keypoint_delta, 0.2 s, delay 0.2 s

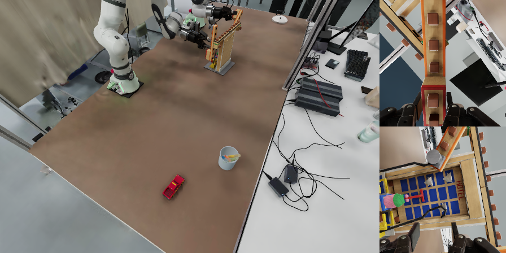R 138 672 1202, 87 15 -47, 5 -97 -22, 52. L 327 553 1378, 87 -10 -49, 37 77 51, 37. Camera 850, -1 82 58, 100 1 0

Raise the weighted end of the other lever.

R486494481508499515479511468 L480502511504508506495491495
